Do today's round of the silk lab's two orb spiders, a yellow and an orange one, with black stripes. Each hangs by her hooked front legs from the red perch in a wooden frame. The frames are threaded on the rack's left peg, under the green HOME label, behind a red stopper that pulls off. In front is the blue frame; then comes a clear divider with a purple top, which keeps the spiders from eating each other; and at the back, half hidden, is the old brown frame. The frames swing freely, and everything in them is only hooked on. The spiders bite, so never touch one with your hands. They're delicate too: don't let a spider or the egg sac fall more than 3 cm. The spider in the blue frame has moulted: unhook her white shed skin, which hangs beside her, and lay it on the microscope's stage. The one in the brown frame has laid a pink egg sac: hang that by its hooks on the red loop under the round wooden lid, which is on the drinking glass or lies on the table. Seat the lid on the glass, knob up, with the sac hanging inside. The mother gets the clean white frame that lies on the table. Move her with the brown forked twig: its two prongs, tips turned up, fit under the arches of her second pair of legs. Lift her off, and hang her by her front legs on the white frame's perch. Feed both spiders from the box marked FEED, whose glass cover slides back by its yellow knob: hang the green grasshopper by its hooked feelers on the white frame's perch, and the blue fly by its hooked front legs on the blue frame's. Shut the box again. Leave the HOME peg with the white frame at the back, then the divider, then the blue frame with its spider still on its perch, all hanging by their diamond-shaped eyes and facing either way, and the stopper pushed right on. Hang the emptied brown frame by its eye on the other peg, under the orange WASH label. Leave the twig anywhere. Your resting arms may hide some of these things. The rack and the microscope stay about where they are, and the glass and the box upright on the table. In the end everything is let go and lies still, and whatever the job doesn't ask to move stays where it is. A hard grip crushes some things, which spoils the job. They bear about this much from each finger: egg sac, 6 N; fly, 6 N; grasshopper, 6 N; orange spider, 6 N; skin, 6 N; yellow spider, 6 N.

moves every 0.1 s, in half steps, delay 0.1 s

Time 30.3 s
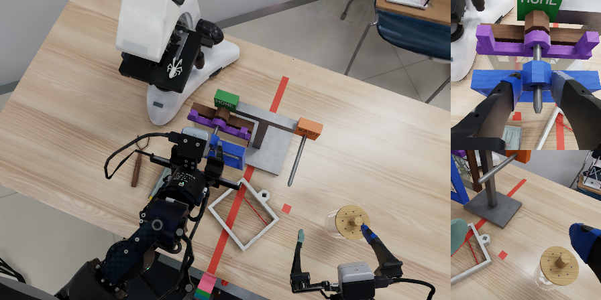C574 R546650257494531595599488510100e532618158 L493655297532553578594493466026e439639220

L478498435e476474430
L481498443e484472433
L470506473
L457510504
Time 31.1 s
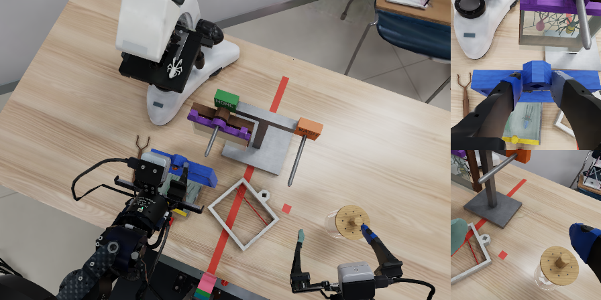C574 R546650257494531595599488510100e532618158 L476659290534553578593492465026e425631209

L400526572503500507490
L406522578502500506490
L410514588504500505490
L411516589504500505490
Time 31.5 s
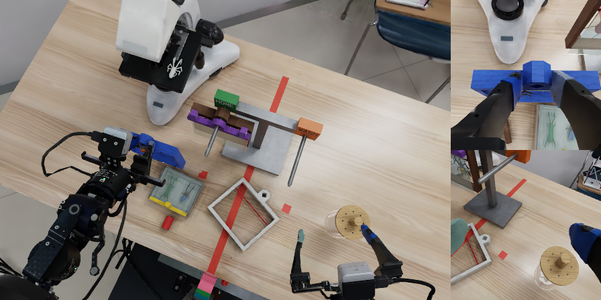C574 R546650257494531595599488510100e532618158 L457665304533554578593495464026e419630216

L411516589504498505490
L413518589
L419516582501500504490
L422514579
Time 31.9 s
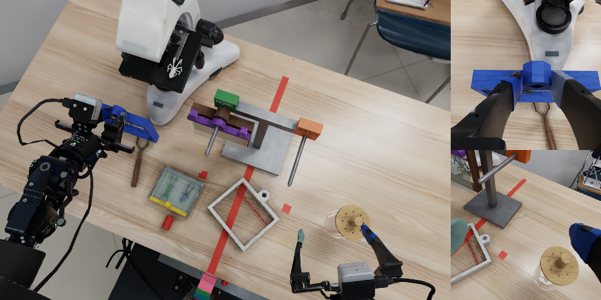C574 R546650257494531595599488510100e532618158 L441669321532553578593498464026e416629229

L436518562
L450524548501498502490
L475536523
L488538509
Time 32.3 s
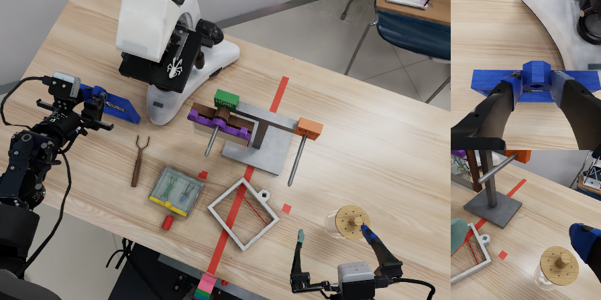C574 R546650257494531595599488510100e532618158 L429673332530553579594499465026e416628240

L500526500
L504510499
L506506498499502498520
L506506498500502500520
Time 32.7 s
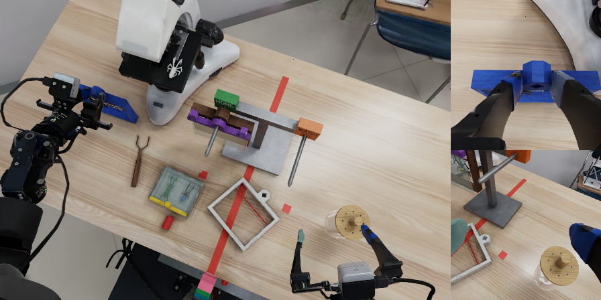C574 R546650257494531595599488510100e532618158 L428676334529553580594500465027e417629243

L507506497498502501517
L507504495
L505504496
L504502499
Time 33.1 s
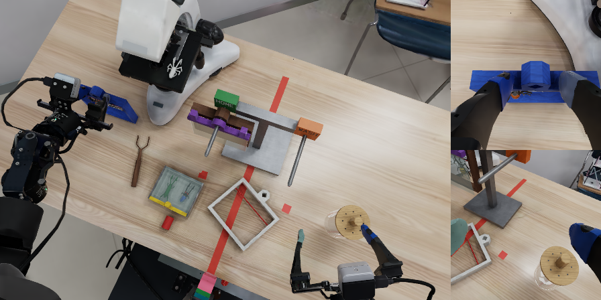C574 R546650257494531595599488510100e532618158 L428676334530553580594500465044e417629243

hold
L503502497
hold
hold
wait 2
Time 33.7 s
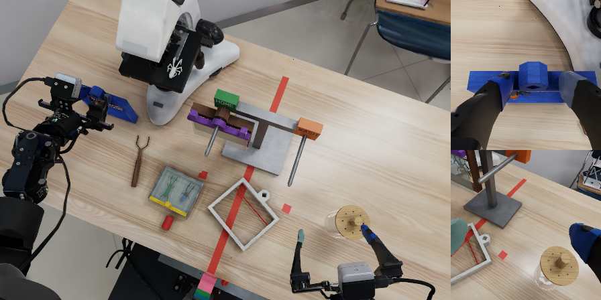C574 R546650257494531595599488510100e532618158 L429676334530553580594500465045e417629242

L496480489
L490458480
L488436464
L488420453506498500500
L526426442514500497500
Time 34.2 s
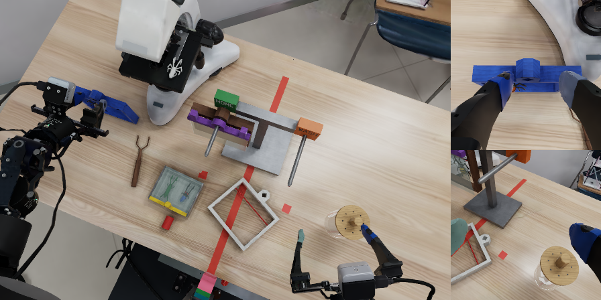C574 R546650257494531595599488510100e532618158 L428670326531555578593498464045e413627234

L556430441522500496500
L591436453530502490500
L602442470536500488500
L612444479538500487500
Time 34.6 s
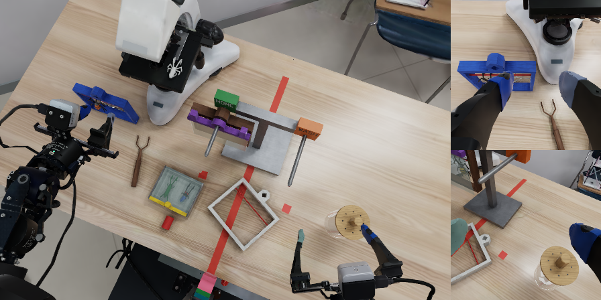C574 R546650257494531595599488510100e532618158 L440658316532541585594500465045e414627220

L614448478537502485500
L611446481537502485500
L609446482537500485500
L611446481537500485500
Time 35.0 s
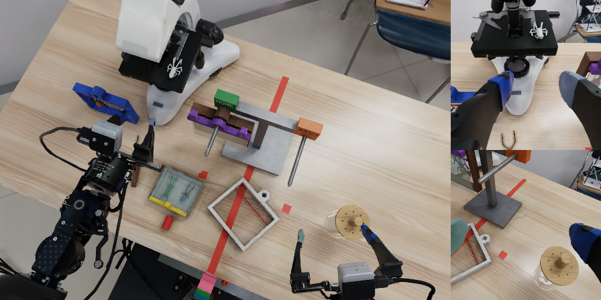C574 R546650257494531595599488510100e532618158 L463650311535516592593501464045e424632215

L611450481537500485500
L608464474535498486500
L606476468535498486500
L572522458522500491500e535510512
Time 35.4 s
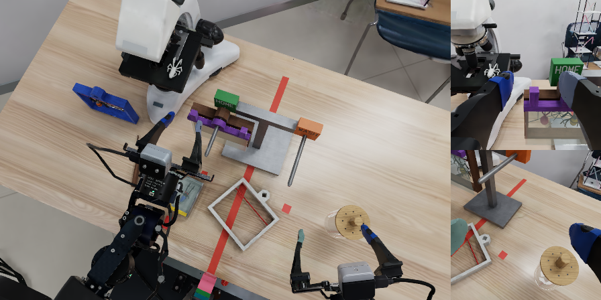C574 R546650257494531595599488510100e532618158 L485641305535488593594501465045e437637214

L535562454511500496500e511504511
L508574467
L502564484
L503530512
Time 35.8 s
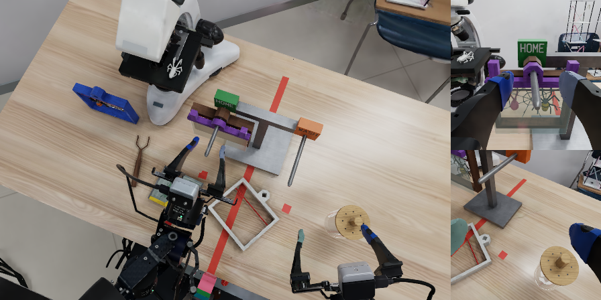C574 R546650257494531595599488510100e532618158 L493651297535480591593500464045e442638215

L506510530e502508538
L502494527e497506531
L501492513505500502500
L495498504
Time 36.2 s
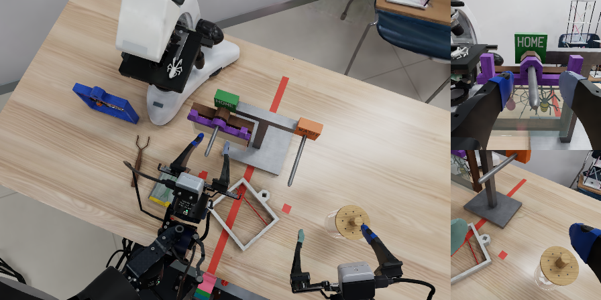C574 R546650257494531595599488510100e532618158 L495653300535480591593499464045e443639219

L495498504
L495498504
L495498504
L494498502
L496498501
L496498501
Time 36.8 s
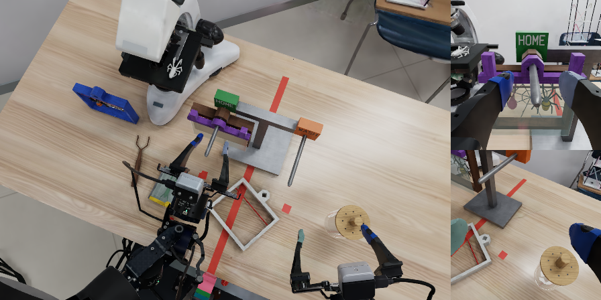C574 R546650257494531595599488510100e532618158 L494654300535480592593500465045e443639220

hold
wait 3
L504500516
L508500531
L511498539
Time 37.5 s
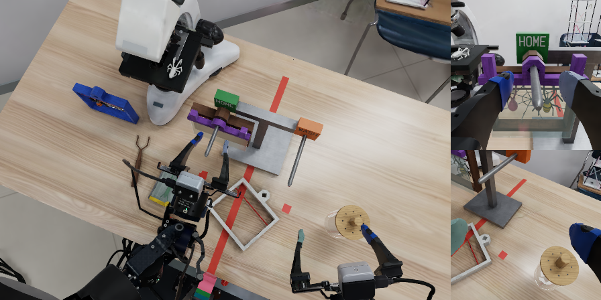C574 R546650257494531595599488510100e532618158 L495653302535479591594501465045e443639221

L513502538
L507504523
L503502507e500500515
L502502499499500498460e497500508
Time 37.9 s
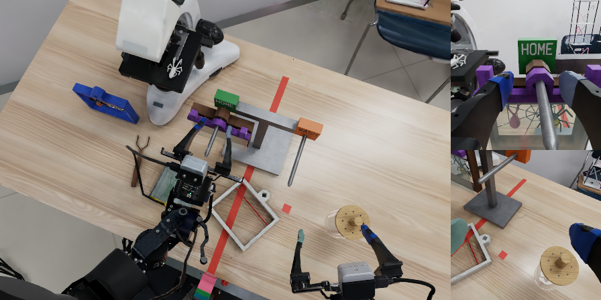C574 R546650257494531595599488510100e532618158 L496653308534479591594501465045e445640226

L506500498502502499460
L503500501499500498469
L500502500499500498474
L498502501500500500474
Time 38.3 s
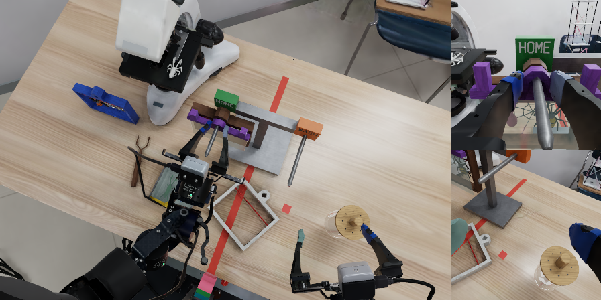C574 R546650257494531595599488510100e532618158 L497653307535478591593501464026e445640226

L498500501500498500474
L500500500
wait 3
L491500482
L485500463
L481502443
L479502437
L478500434
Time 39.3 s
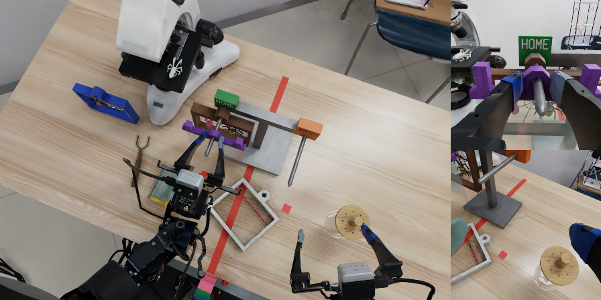C574 R546650257494531595599488510100e532618158 L494653300533478592594500466026e442639221

L478500434
L482500438
L485500446
L475506471489504504490
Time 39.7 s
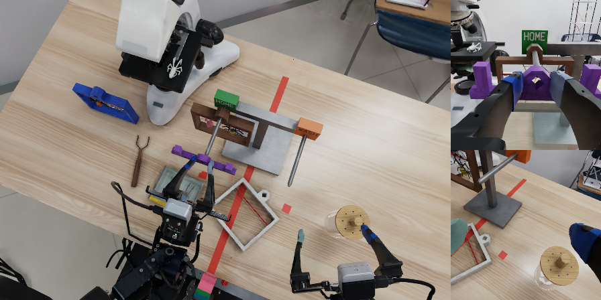C574 R546650257494531595599488510100e532618158 L489654289533479592594501467026e437636212

L468510491481504506490
L457514500473504509490
L451516502470504510490
L447516502468504513490
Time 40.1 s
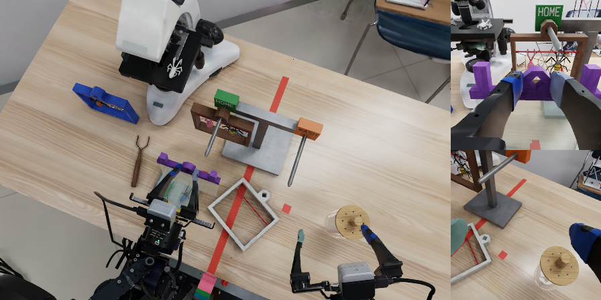C574 R546650257494531595599488510100e532618158 L481658287534498594594501466026e429632208

L449516503468504511490
L449516503468504511490e461470488
L450516505470504512490e465470493
L447518506468504513490
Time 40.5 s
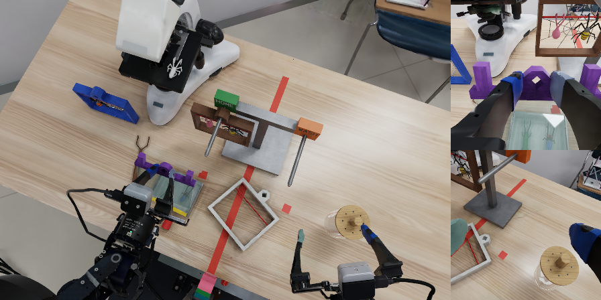C574 R546650257494531595599488510100e532618158 L469664288533525591594501465026e419626207

L447520506468504513490
L448522510468504513490
L450526509468506513490
L448528514468506513490
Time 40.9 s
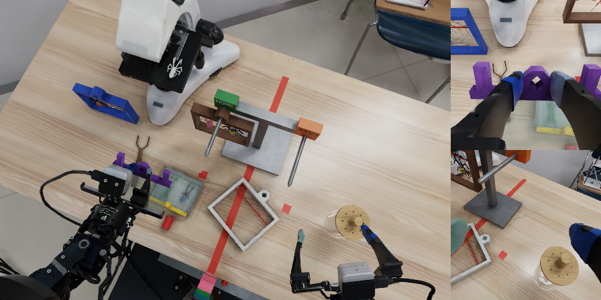C574 R546650257494531595599488510100e532618158 L456670290530550581594501465026e411621210

L447532517468504513490
L444540520469504514490
L441544526467504515490
L440546528467504515490
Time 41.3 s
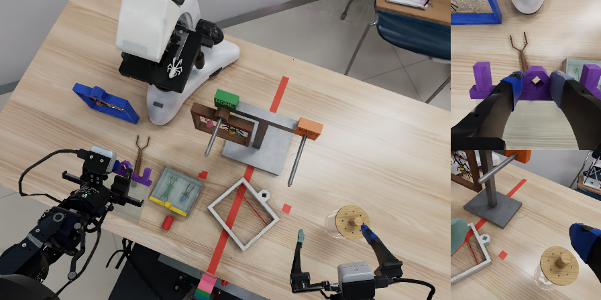C574 R546650257494531595599488510100e532618158 L445679292525571565593500464026e406619218

L439546531469504514490
L438548529467504515490
L438552527465504516490
L438552529465504514490
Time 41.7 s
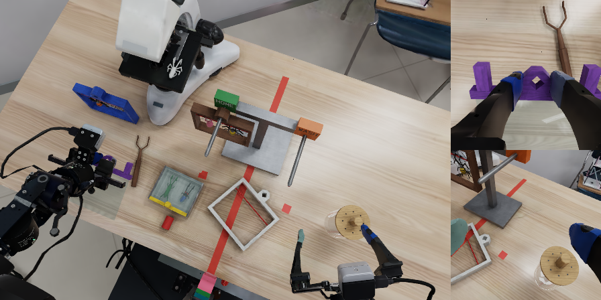C574 R546650257494531595599488510100e532618158 L432689298518587546593501463026e406620230

L436550528465502514490
L443550525471502514490
L450552520475502512490
L475552508483502507490
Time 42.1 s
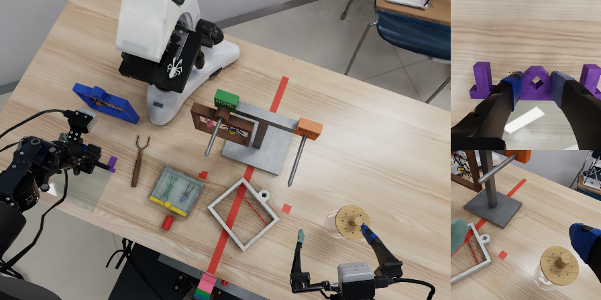C574 R546650257494531595599488510100e532618158 L420698304509596525592501462026e410622243

L494546500493502503490
L505528496
L502510495
L503506492498504501517
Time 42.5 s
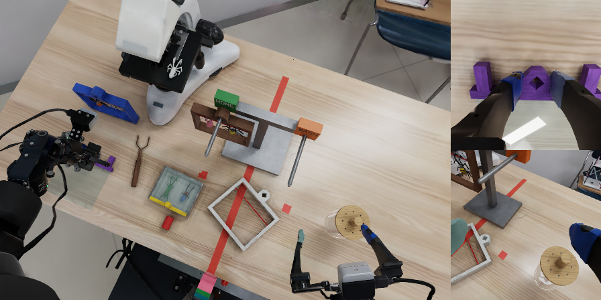C574 R546650257494531595599488510100e532618158 L417705305507597521593501462026e416625249

L505506491498504501517
L506506493497504499515
L506506493
L506506493
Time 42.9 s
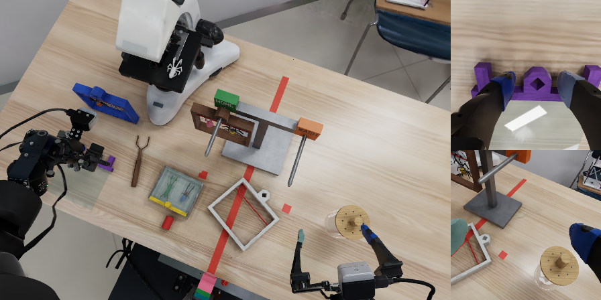C574 R546650257494531595599488510100e532618158 L417705306507597521592501462042e416625249

L506504493
L506504493
L504504494
L504506494
L504504494
L506504493
L506504493
L504504494
L504504494
L504504494
L505484496
L507464497
L509456496512498497500
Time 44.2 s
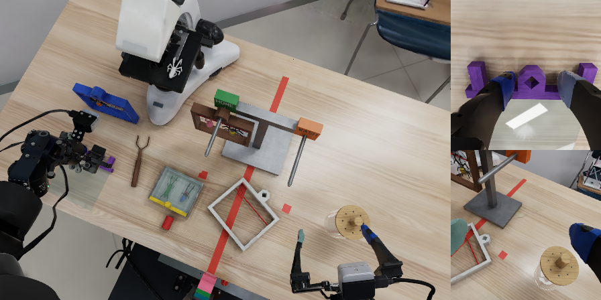C574 R546650257494531595599488510100e532618158 L419704303508598518592499460042e415625248

L510454503526496494500
L524472484530498490500
L527482483535496490500
L529486480535496490495
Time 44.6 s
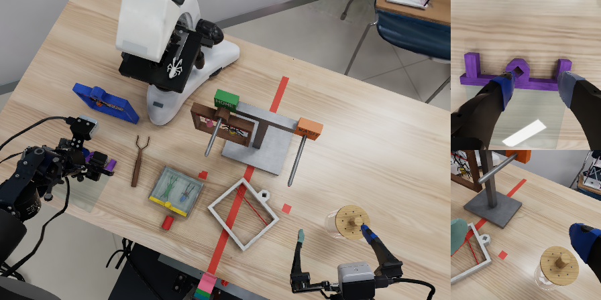C574 R546650257494531595599488510100e532618158 L423699301513593534593501463042e409623238

L531486481534498488495
L530488479534496488494
L529488480534496488500
L530488479534496488500
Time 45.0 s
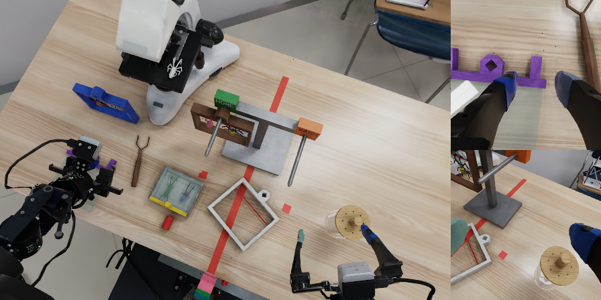C574 R546650257494531595599488510100e532618158 L430697295519581556594502465036e408623226

L529486480536494488500
L529488480534494488494
L528492478532496489494
L527494476532496489495
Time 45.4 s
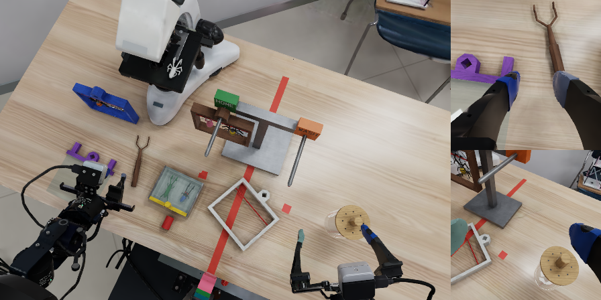C574 R546650257494531595599488510100e532618158 L437695291524562575595501469032e412625217

L526496474532494489500
L521506483527496493500
L519516493524496495500
L509518512514498497500
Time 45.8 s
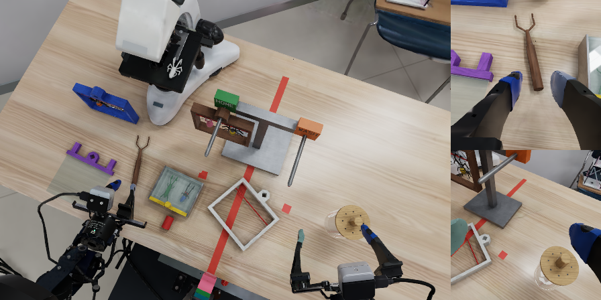C574 R546650257494531595599488510100e532618158 L443695285526543587596500472028e419629213

L505524517
L497510519
L496502512
L497498508
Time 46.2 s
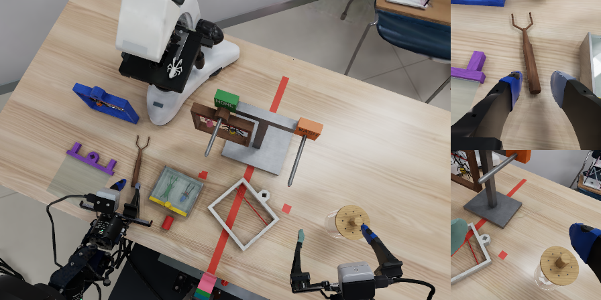C574 R546650257494531595599488510100e532618158 L444699287526540588596500472028e423632215

L497496510
L497494510
L497494510
L497496508
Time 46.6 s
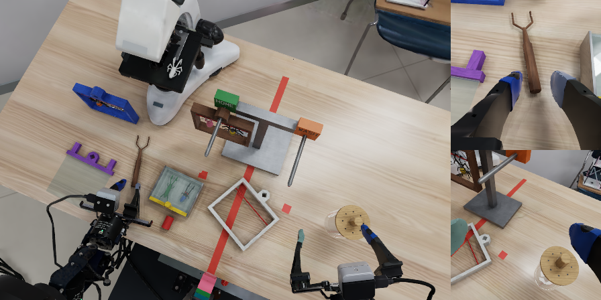C574 R546650257494531595599488510100e532618158 L444699287526540588596500472028e423632215

L498496505
L497498503
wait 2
L500510511
L500520522500498500500
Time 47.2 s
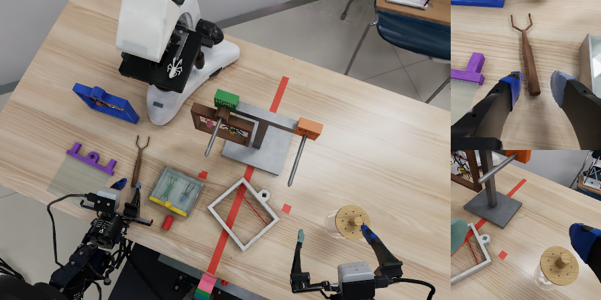C574 R546650257494531595599488510100e532618158 L445699288526540588596500472028e423633216

L501526525
L506530521499498496500
L506520509
L504510500
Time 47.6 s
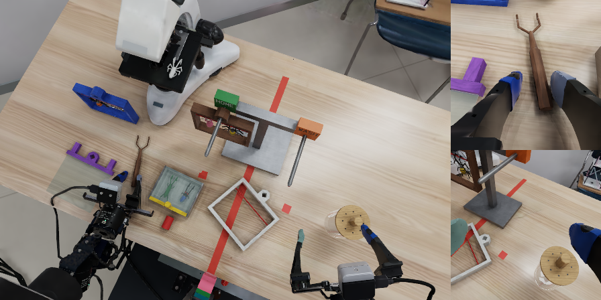C574 R546650257494531595599488510100e532618158 L444703293525539589596500473028e427635222

L505504496499500498472
L504504494497500499472
L505502496500500500485
L504502499500500500489
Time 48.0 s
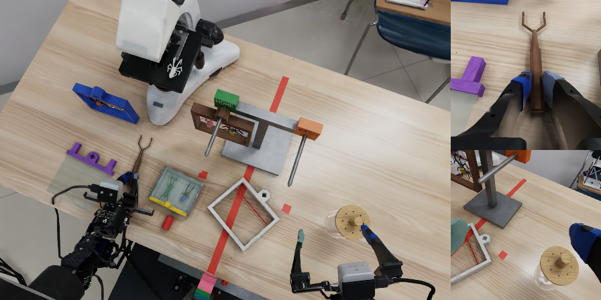C574 R546650257494531595599488510100e532618158 L444704293525539589596499473011e427636223

L503502497499500498489
L502502499500500500489
hold
hold
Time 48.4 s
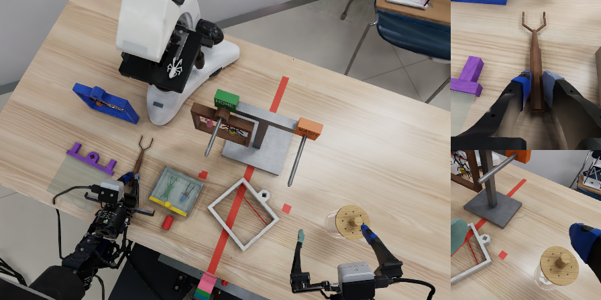C574 R546650257494531595599488510100e532618158 L444704293525538589596499473011e428636223

hold
hold
L503476497
L506452498
L533432491502506499490
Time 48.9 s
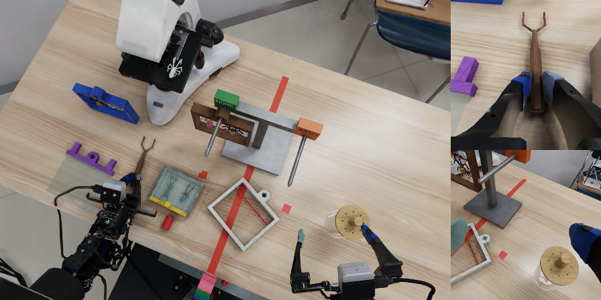C574 R546650257494531595599488510100e532618158 L446702292526540588596499473011e427635220

L556428488504508500490
L586430478503510497490
L597432474503510497490
L605432471503512497490
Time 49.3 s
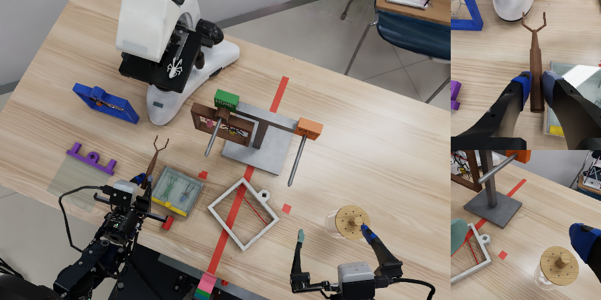C574 R546650257494531595599488510100e532618158 L458690288530540587595500468011e423631213

L602432470503512497490
L598432471503510497490
L597434472503510497490
L582444480501508497490
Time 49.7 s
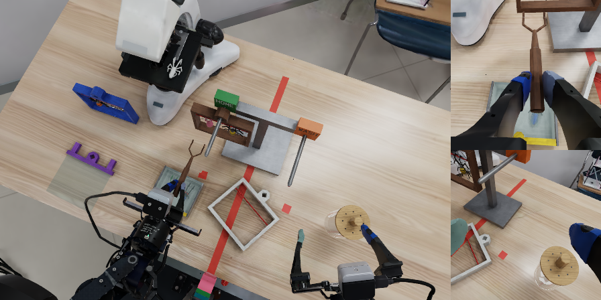C574 R546650257494531595599488510100e532618158 L478678282537539584592501460011e425631208

L569452485501508497490e532506483
L544468508e531510492
L526484526
L505494524
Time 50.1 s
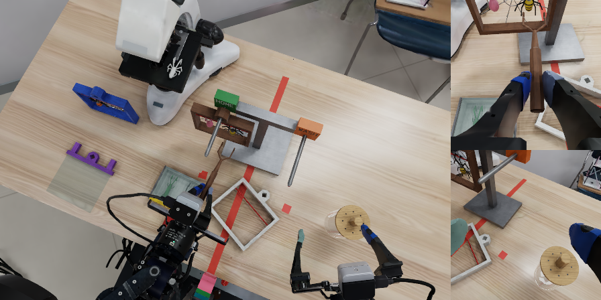C574 R546650257494531595599488510100e532618158 L491670280542539582589499455011e430632206

L499496513
L495500504
L494500502
L494500502
L496500501
hold
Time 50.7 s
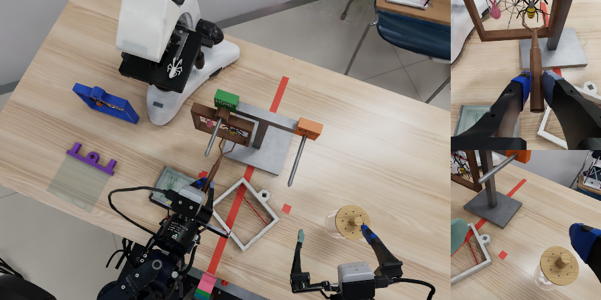C574 R546650257494531595599488510100e532618158 L492670283541538583590500456011e431633208

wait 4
L505500513
L511500528503498501490
L517498536
L519498536
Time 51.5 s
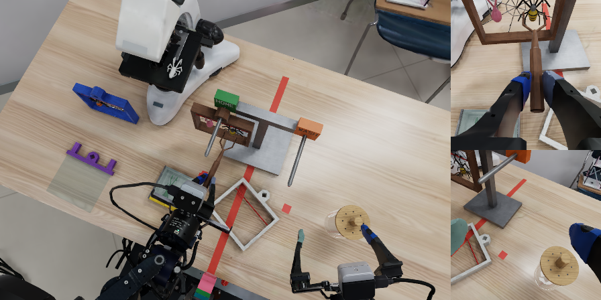C574 R546650257494531595599488510100e532618158 L493670285540538583590500456011e433634210

L509498522
L504498509
L501492502496502501490
L502484499491502504490
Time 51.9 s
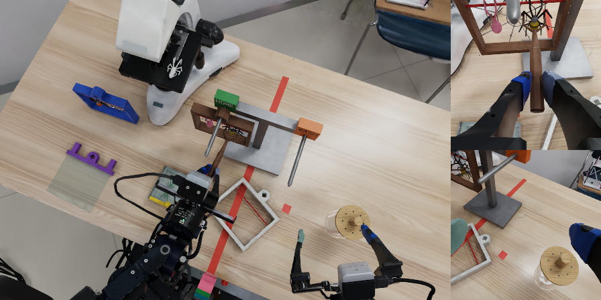C574 R546650257494531595599488510100e532618158 L494670289540539583590501457011e435636212

L503472503493500503490
L501472502493500503490
L503474501491502504490
L503472503491502504490
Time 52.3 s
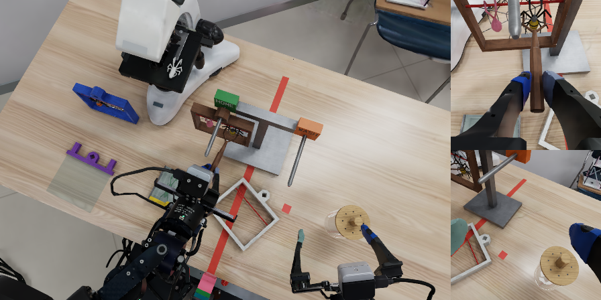C574 R546650257494531595599488510100e532618158 L494667289539547580590500457011e434636213

L503470503493500505490
L503470501491500506490
L503480503
L504486505
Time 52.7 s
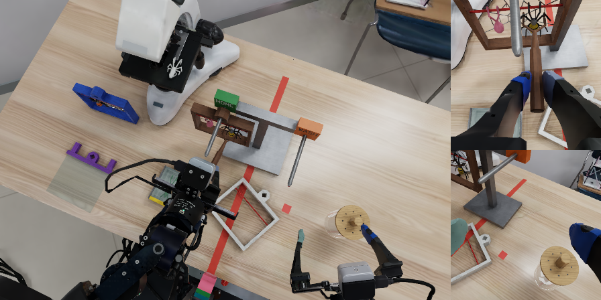C574 R546650257494531595599488510100e532618158 L494663289536554576590500457011e435637214

L503496501
L503496501
hold
L503496501
